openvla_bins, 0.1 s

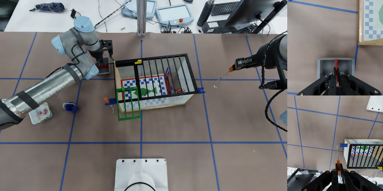R 352 -107 502, -6 4 100, -99 13 -6, 12. L -269 -204 876, -2 36 93, 14 93 -35, 7. Camera 796, 1 -35 -94

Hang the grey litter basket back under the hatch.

127 135 146 128 128 128 0 128 128 128 128 128 128 1
